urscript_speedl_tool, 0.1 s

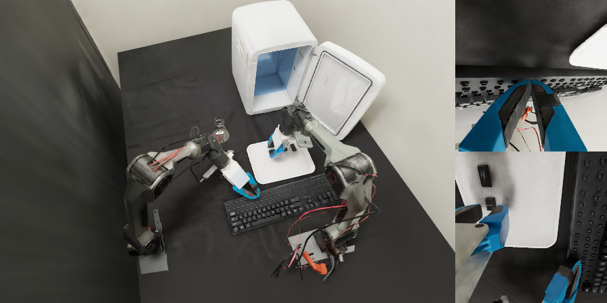R 176 917 505, -1 100 6, 17 6 -98, 30. L 95 924 310, 57 73 -38, 72 -22 65, 0. Camera 955, -1 88 48, 100 2 0

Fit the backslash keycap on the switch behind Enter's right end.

speedl(in_tool([0.000, 0.000, 0.000, 0.00, 0.00, 0.00]), a=5) # right
rq_move(197) # right
speedl(in_tool([-0.003, 0.001, -0.004, 0.00, 0.00, 0.00]), a=5) # left
rq_move(255) # left
